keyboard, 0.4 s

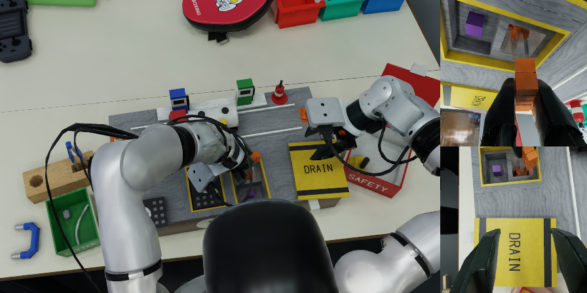R 170 678 364, -55 83 -5, -9 0 100, 45. L 53 732 356, 41 88 23, -50 0 87, 13. Camera 849, 0 88 47, 100 0 0

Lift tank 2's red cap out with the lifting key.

L> e16 x13
